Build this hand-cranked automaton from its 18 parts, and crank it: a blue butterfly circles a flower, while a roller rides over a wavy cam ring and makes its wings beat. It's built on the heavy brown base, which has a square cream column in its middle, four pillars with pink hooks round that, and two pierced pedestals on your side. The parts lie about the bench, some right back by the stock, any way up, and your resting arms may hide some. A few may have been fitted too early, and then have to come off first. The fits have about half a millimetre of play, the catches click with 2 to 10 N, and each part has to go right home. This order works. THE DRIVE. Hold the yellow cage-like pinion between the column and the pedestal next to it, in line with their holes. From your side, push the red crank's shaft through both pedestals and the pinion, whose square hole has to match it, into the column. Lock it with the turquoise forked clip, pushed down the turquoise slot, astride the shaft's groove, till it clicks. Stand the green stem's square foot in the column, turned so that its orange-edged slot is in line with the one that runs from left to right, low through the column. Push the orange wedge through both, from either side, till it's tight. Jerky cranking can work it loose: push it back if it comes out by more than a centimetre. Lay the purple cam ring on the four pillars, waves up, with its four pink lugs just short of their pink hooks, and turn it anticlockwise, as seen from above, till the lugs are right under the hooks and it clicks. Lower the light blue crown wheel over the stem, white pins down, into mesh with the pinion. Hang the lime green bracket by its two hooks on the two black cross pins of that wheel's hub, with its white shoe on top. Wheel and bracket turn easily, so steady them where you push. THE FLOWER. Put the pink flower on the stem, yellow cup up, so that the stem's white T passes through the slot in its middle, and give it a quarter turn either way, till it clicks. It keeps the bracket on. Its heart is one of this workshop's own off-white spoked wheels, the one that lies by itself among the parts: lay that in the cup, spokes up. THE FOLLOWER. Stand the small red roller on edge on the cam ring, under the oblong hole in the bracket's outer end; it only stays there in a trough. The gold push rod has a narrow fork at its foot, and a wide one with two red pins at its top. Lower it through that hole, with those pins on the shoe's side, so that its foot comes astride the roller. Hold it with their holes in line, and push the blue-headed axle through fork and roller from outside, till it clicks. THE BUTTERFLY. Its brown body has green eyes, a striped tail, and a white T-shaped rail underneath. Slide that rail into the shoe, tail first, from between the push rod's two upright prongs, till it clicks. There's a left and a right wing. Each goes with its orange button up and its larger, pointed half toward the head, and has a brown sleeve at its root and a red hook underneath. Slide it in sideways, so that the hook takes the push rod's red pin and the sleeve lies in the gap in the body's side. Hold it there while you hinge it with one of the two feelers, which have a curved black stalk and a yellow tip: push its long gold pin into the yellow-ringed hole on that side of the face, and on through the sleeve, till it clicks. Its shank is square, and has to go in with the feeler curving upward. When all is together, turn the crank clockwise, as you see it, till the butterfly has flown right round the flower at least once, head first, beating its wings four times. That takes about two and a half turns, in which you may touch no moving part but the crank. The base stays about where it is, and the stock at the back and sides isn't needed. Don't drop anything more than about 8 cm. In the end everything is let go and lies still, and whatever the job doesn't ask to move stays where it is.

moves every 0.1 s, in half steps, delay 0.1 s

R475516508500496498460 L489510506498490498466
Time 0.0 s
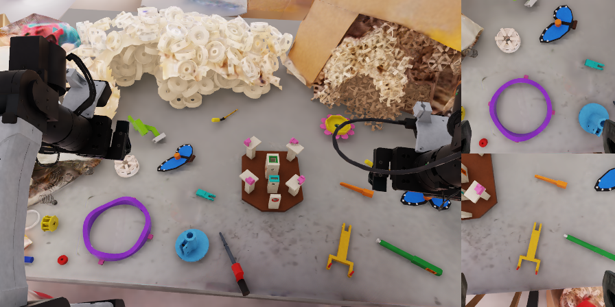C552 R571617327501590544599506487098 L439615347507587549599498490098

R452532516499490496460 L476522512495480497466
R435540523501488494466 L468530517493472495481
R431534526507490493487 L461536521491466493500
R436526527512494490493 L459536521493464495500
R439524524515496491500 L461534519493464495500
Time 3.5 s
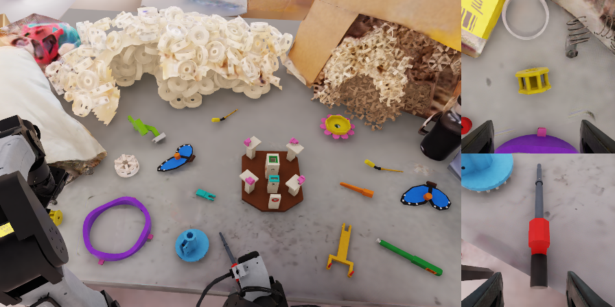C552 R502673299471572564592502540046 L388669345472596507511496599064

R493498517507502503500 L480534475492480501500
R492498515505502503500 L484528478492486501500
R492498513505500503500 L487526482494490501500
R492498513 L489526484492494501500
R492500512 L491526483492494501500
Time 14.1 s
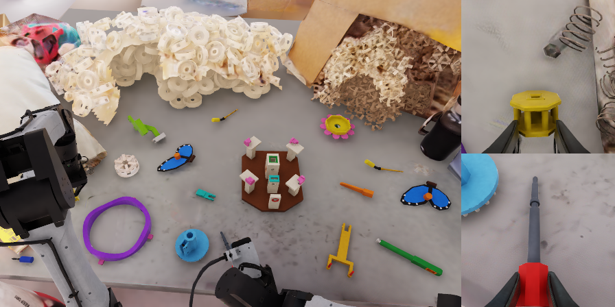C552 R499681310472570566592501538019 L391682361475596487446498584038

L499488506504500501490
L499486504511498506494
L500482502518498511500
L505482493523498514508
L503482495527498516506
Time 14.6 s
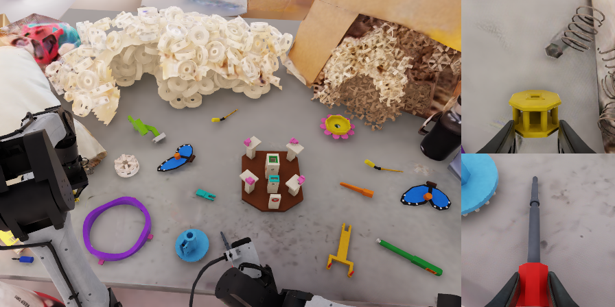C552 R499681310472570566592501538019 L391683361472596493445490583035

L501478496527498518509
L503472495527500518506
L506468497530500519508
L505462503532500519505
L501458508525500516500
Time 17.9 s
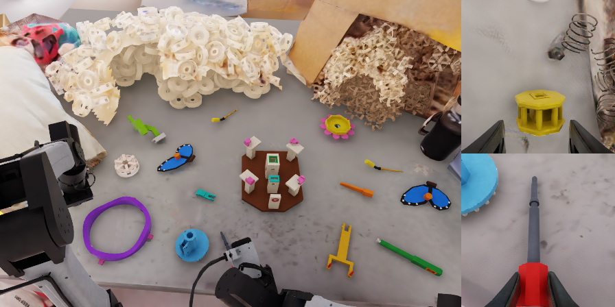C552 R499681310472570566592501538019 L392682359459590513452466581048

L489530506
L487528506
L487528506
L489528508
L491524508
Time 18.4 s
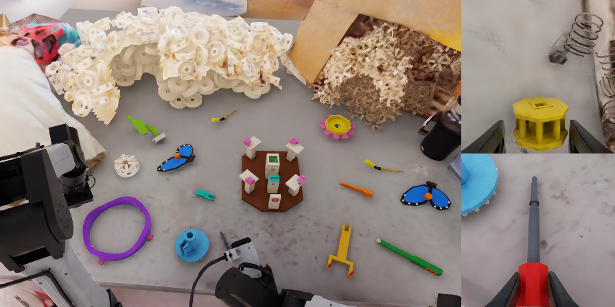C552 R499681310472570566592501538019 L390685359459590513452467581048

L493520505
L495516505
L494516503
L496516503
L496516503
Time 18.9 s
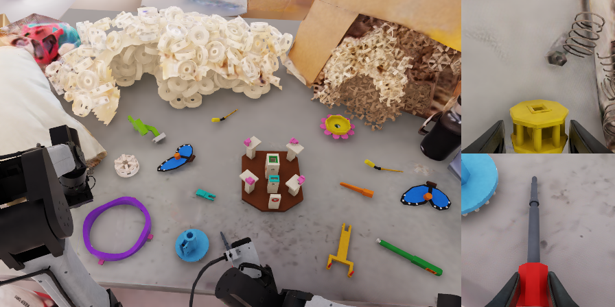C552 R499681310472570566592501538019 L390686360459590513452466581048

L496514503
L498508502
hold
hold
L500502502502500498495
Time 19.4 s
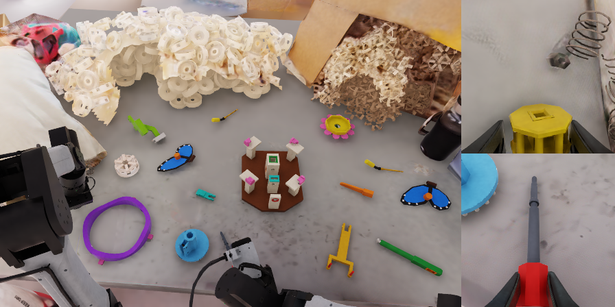C552 R499681310472570566592501538019 L390687360460591513453467582048

L500500502502500498495
L500500502502498498460
L500498500500500500460
L500498500500500500461
L500498500500500500461
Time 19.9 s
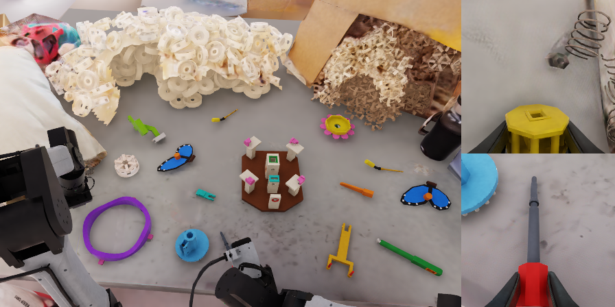C552 R499681310472570566592501538019 L390687360461591514452467581040

L500498500500500500461
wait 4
R498490500 L510482498
R500480500 L517466495
R498470500 L525452492
R498462502 L526436487
R499454508503502504490 L531424493504500501490
R506452509505506503490 L532420495505502503490
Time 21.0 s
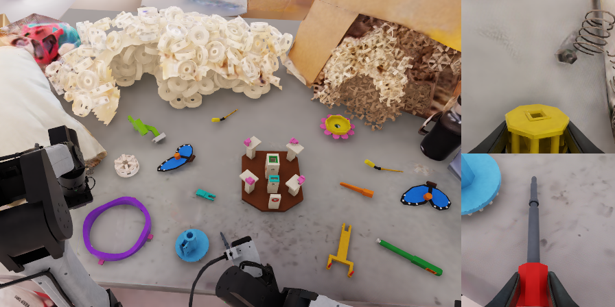C552 R499678309471571564592502539019 L393683357462592512452469582040

R534464523509520507490 L552432506503516504490
R559478535514532510490 L571446512500530502490
R580490541518544513490 L583456525498540502490
R590502542520548513490 L586462528496546503490
R581498537521546515490 L585462534498548502490
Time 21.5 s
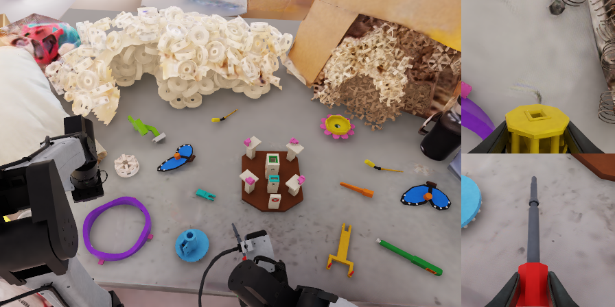C552 R509675312478567571596504526019 L406677360465592517468471590040

R571490539523544516490 L584458539500550502490
R565484536525542518490 L584456541500552502490
R564486532525540518490 L586458538500552502490
R547486525520532513490 L561464526500538502490
R532482523518524511490 L563470524498536502490
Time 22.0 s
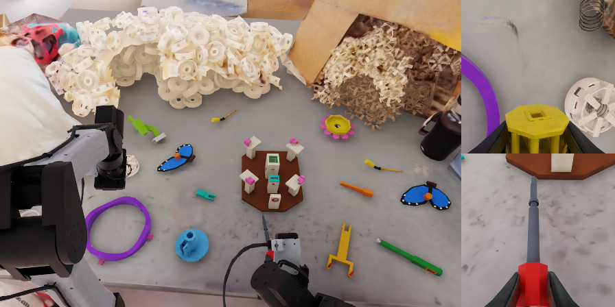C552 R521677316489560579599510506019 L422674368472592525497473596040

R520480523518518509490 L567470525498540502490
R517484519515516508490 L554474521498532502490
R517486517515514506490 L567478523498536502490
R513484516513512506490 L573482522496538503490
R513486516513512504490 L560482518496532503490
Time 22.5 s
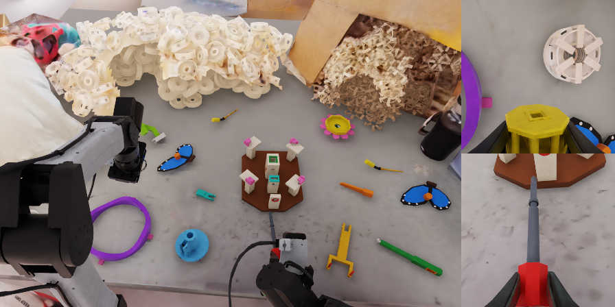C552 R522676317490557582599513503019 L434671372476593529517474595040

R513486514511512504490 L570480521498536502490
R514488514511512504490 L574478520498538502490
R514490512511510502490 L564480518498532502490
R514492512511510502490 L574480518498536502490
R512492510509508503490 L578480515498538502490
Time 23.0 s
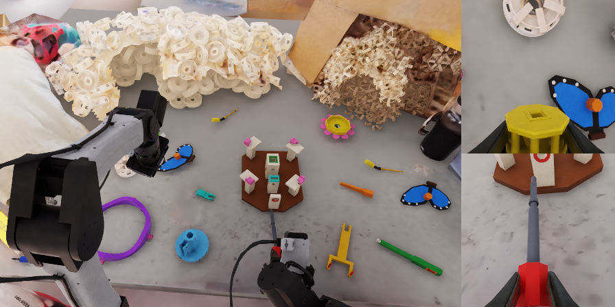C552 R523675318491554584599514501019 L447668376483593533538476589040

R508492509506506501490 L565480513498534502490
R503494506504504501490 L575480512498536502490
R501498504 L579478511498538502490
L569480511498534502490
L579480509498536502490
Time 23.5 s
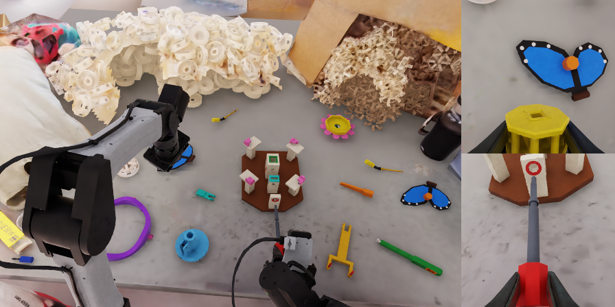C552 R524674320493551586599515499019 L462666379490593534557477579040

R500502500502498500490 L582482507498538502490
L574482506498534502490
L582482503500536502490
L583482500498538502490
R498498502 L575482500500534502490
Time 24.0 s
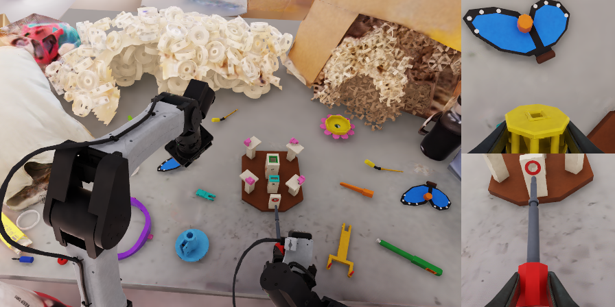C552 R524674320493551586599516499019 L476664380496594535573479565040

L583484498500536502490
R498500502500500502490 L586484494500538502490
L581484497500534502490
L586484494500536502490
L587484489500538502490
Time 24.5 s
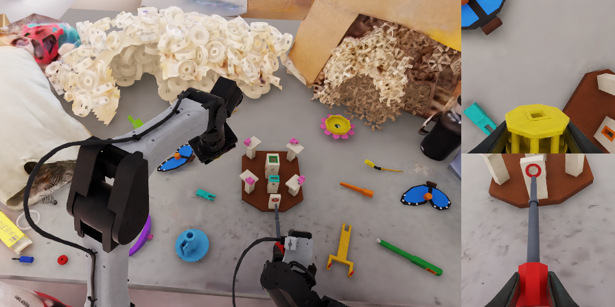C552 R524674320493550586599516499019 L492663380503594534586480547040

R498502500500498502490 L579486489500534502490
L584488484500536502490
L588488481500538502490
R498500500502500500490 L584488484500536502490
R498500502 L588492479500536502490
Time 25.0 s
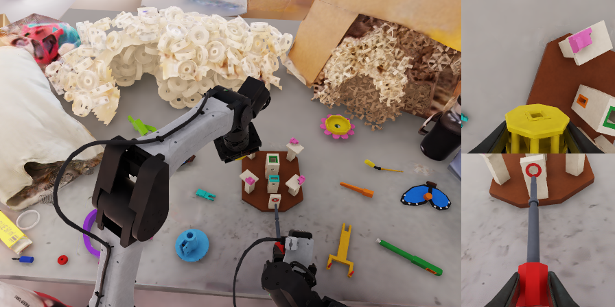C552 R524674320492550586599517499020 L509662377509594532594481527040

L583494478500534502490
L572494480500530502490
L566496481500528502490
L554498483502524502490
L548498486502520502490
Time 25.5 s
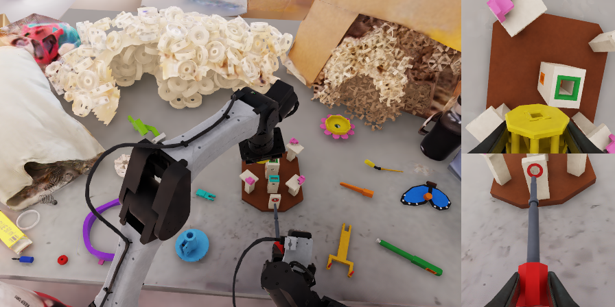C552 R523674321492549587599517499020 L522663374514594530598483510040

L542498485502518500490
L537496490502514500490
L527500493502510500490
L522504496502506498490
L517506495
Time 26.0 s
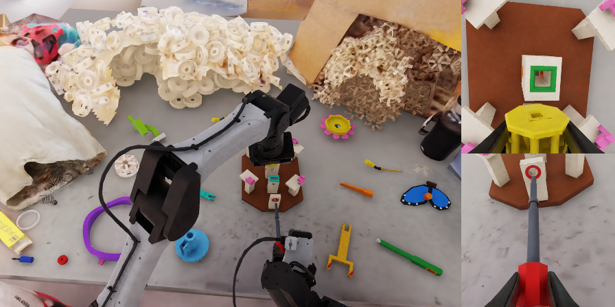C552 R524674321493549587599516499020 L527664373515595529599484503040

L516510497
L516516497
L514514498
L516506497
L516500499504504497490
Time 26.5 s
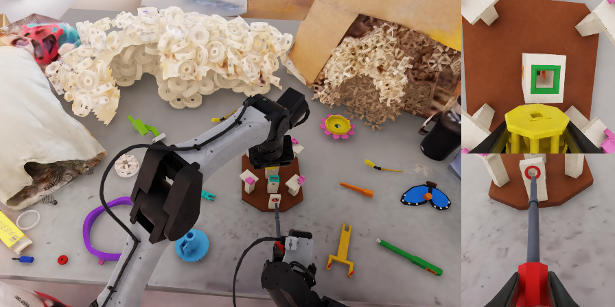C552 R524674321493549587599516499020 L527667372515595528599484503040

L516496499504504497490
L514496498
L514496498
L514498498
L510498498
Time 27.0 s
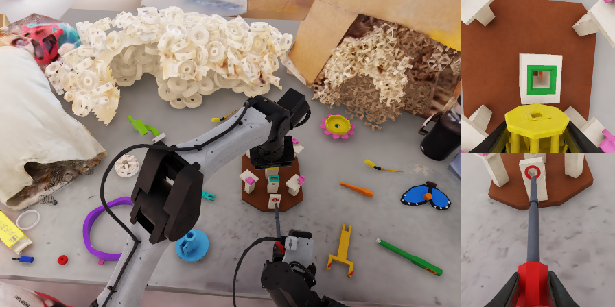C552 R524674321493549587599516498020 L528667372516595529599483501040

L504498501
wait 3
R498500502
hold
R499498504
R497496507
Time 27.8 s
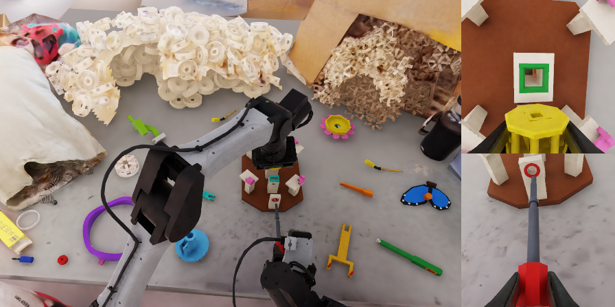C552 R524675321494549587599515499020 L529667372516594529599483501040

R497496507
R497496507
R497494507
R495496507
R495496507
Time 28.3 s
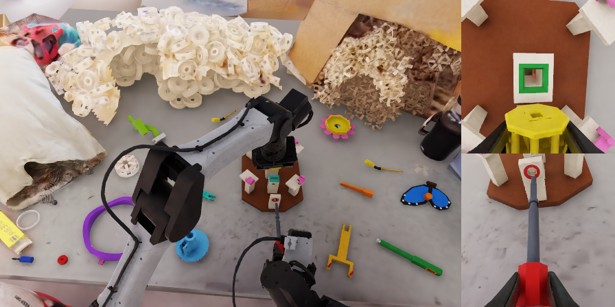C552 R524675321494549587599515498020 L529666372516594529598483501040

R495496509
R495494507501498506490
R493494505501498506490
R492494503
R492496503
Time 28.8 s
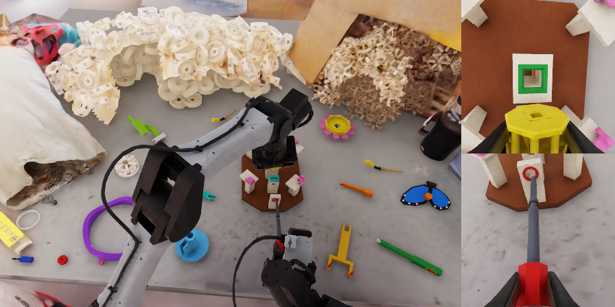C552 R524675322494549587599515498020 L529666372516594529598483501040

R494496503
R496496503
R496498503
R498496502
hold
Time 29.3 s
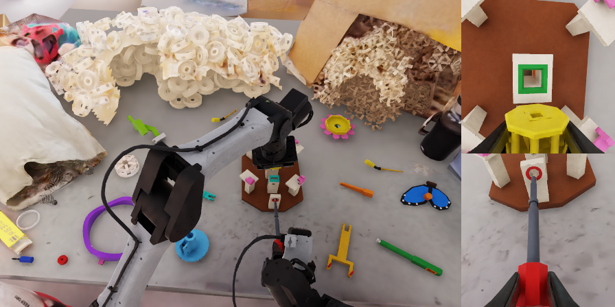C552 R524674322492549587599517499020 L529666372516594529598483501040

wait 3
R501498504
R501498504
R501496506
R499496504
R499496506
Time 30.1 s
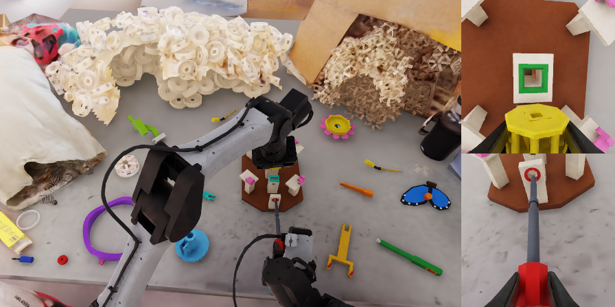C552 R524675322493549587599516499020 L529666372516594529599483501040

R497496507
R497496509
R495496509
R497496509
R495496507
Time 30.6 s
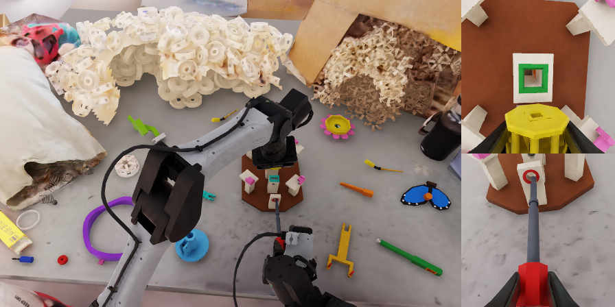C552 R524674323493549587599516499020 L529666372516594529599483501040

R497496507
R495496507
R497496509
R495496509
R497496509
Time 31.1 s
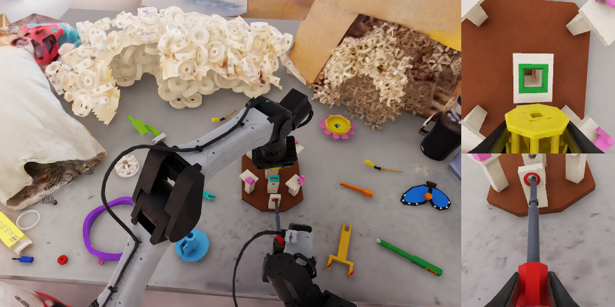C552 R524674324493549587599517499020 L529666372516594529599483501040

R497496509
R497496509502500502490
R497496509
R497496509
R497496507
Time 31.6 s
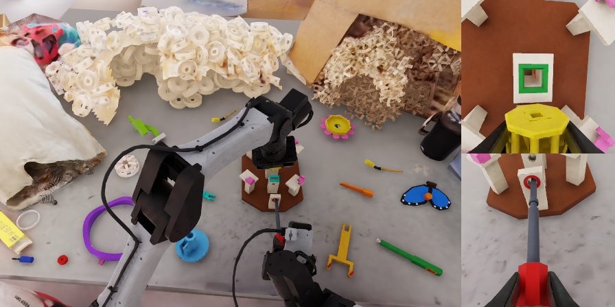C552 R524674325493549587599517499020 L529666372516594529599483501040

R497496505
R497496505
R497496505
R497496505
R498496502
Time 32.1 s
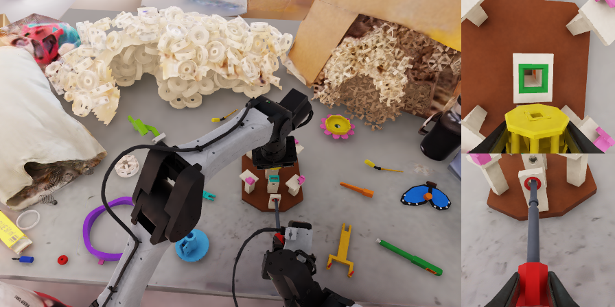C552 R524674326493549587599517499020 L529666372516594529599483501040

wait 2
R498498502
R498500502
hold
R500502502
R500502502
R500504502
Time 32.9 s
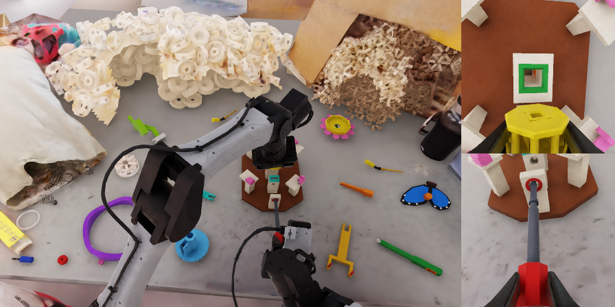C552 R524674326493549587598517499020 L529666372516594529599483501040

R501502504
R501502504
R501502504
R501502504
R501502506
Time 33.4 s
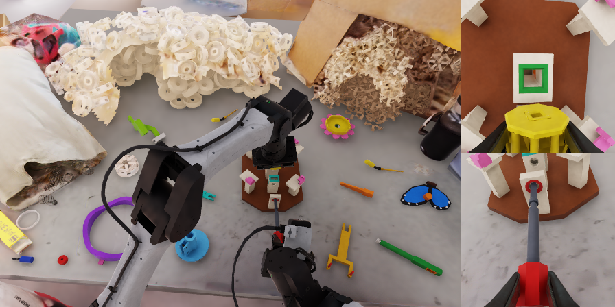C552 R524674327492548587598517499020 L529666372516594529599483501040

R501502506
R501502506
R501500506
R501500506
R501500506
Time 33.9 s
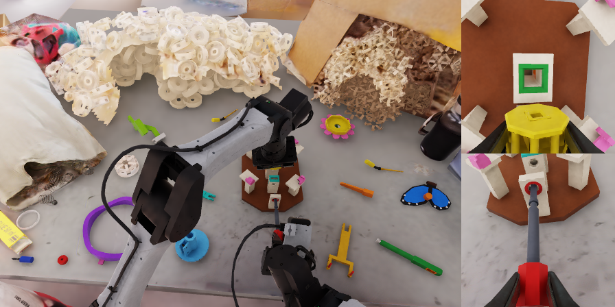C552 R524674328492549587598517499020 L529666372516594529599483501040

R501500506
R501500506
R501500506
R501500506
R499500506
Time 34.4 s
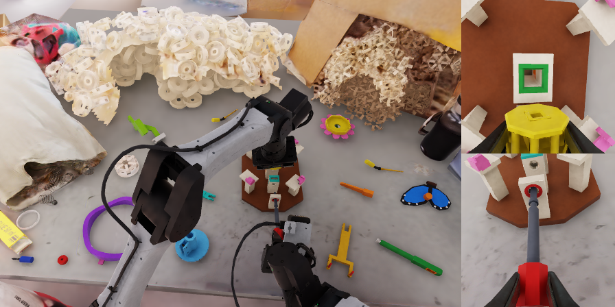C552 R524674329492549587598517499020 L529666372516594529599483501040

R501500506
R501500506
R501502506
R501502508
R501500508
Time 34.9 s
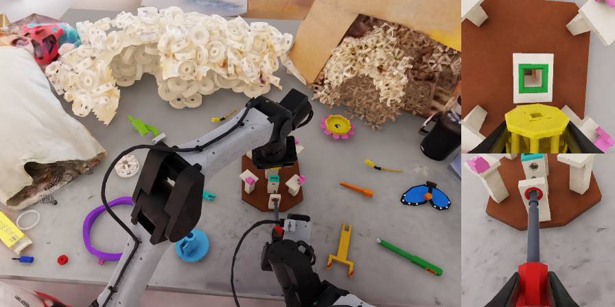C552 R524674330492549587598517499020 L529666372516594529599483501040

R501500506
R499500506
R499500506
R501500508
R501502506
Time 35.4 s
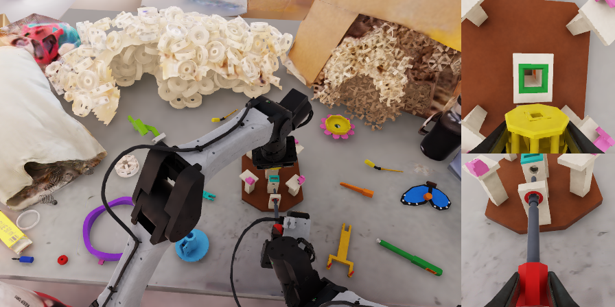C552 R524674332492549587598517499020 L529666372516594529599483501040

R501502508
R501500508
R499500508
R499500508
R499500508
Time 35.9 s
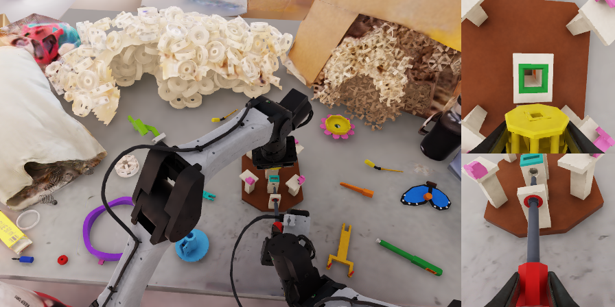C552 R524674333492549587598517499020 L529666372516594529599483501040

R501500508
R501500508
R501500506
hold
hold
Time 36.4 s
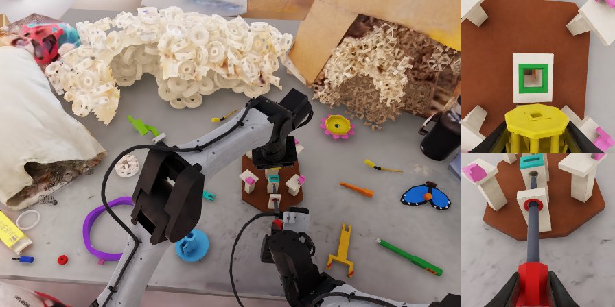C552 R524674334492549587598517499020 L529666372516594529599483501040

hold
hold
R500500502
R501500504
R501500504
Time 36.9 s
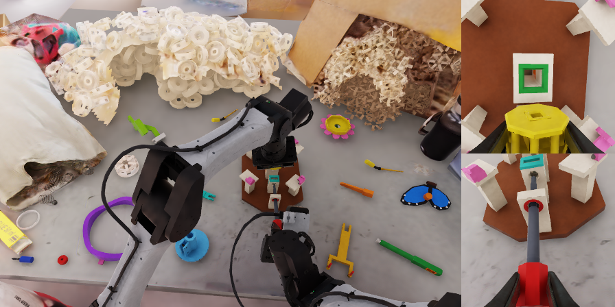C552 R524674335492549587598517499020 L529666372516594529599483501040

R501500506
R501500506502500500490
R499498508
R499498508
R500496510
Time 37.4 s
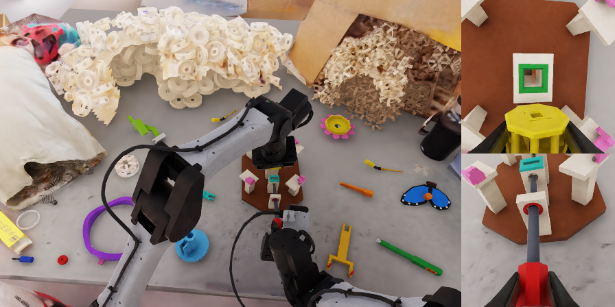C552 R524674336492548587598517499020 L529666372516594529599483501040

R500496510
R500496510
R500496510
R500496512
R500494512
